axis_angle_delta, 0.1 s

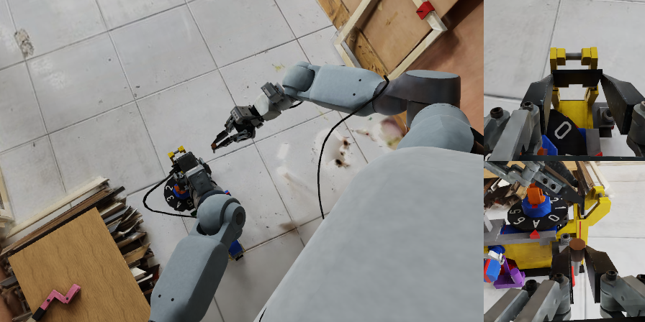R 422 -228 141, 36 83 -43, 92 -39 0, 13. L 464 -136 152, 71 -27 -65, -36 -93 -1, 42. Camera 124 44 1181, 19 -26 -95, -80 -60 0

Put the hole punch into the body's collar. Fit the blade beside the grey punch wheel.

right rotation: -0.55 -0.82 0.17 0.1; gripper: 0.0
left position: 0.0 0.1 -0.3; rotation: 0.90 0.42 -0.11 0.1; gripper: 0.0
